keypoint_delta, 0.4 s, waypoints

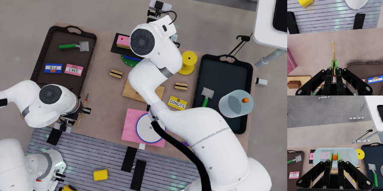R 51 757 443, 15 82 54, 96 1 -28, 21. L -307 974 143, 0 100 0, -97 0 25, 7. Camera 1048, 0 98 22, 100 0 0

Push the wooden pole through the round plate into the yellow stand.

R397507529517499495476498508 L500499500506500498493500501
